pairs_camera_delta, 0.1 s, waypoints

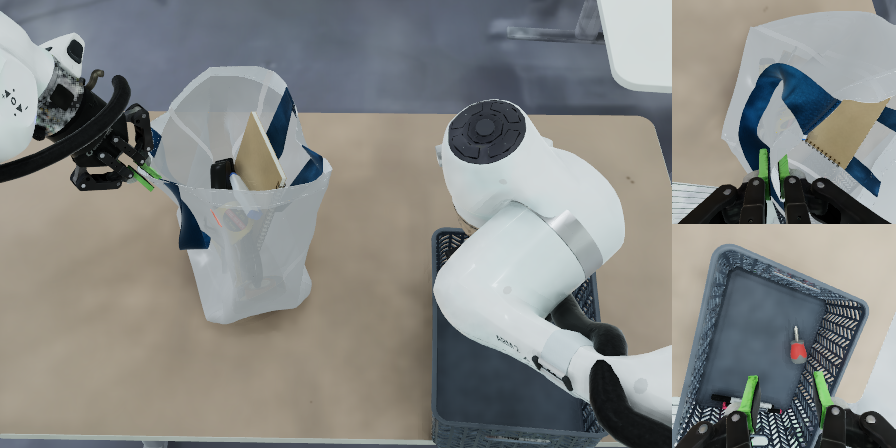R 216 46 971, 24 35 91, 90 -42 -8, 44. L -254 -64 1032, 43 43 79, 65 -76 5, 7. Camera 1045, 0 -56 -83

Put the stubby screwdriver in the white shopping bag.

R: position x=+24 y=+22 z=+11 rotation rx=-0.7 ry=+3.5 rz=-0.6 grip=+1 | L: position x=+0 y=+0 z=+0 rotation rx=+0.1 ry=+0.0 rz=+0.0 grip=-7
